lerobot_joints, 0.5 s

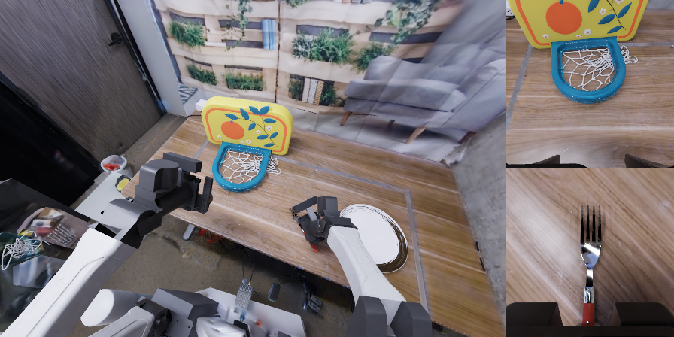R joints 14 120 85 -38 -11 -31, 410 -140 13, 24 25 -94, 72 -69 -1, 12. L joints 0 72 72 -41 1 -1, 340 246 240, 76 -2 -65, 0 -100 2, 74. Camera 150 1 750, 55 20 -81, 34 -94 0
{"right_j1.pos": 13.6, "right_j2.pos": 120.2, "right_j3.pos": 85.3, "right_j4.pos": -38.1, "right_j5.pos": -11.0, "right_j6.pos": -30.5, "right_grip.pos": 16, "left_j1.pos": -0.5, "left_j2.pos": 71.9, "left_j3.pos": 72.1, "left_j4.pos": -40.9, "left_j5.pos": 0.9, "left_j6.pos": -0.9, "left_grip.pos": 100}

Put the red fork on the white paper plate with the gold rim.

{"right_j1.pos": 8.9, "right_j2.pos": 117.0, "right_j3.pos": 93.4, "right_j4.pos": -48.5, "right_j5.pos": -8.9, "right_j6.pos": -23.8, "right_grip.pos": 0, "left_j1.pos": -0.5, "left_j2.pos": 71.9, "left_j3.pos": 72.1, "left_j4.pos": -40.9, "left_j5.pos": 0.9, "left_j6.pos": -0.9, "left_grip.pos": 100}
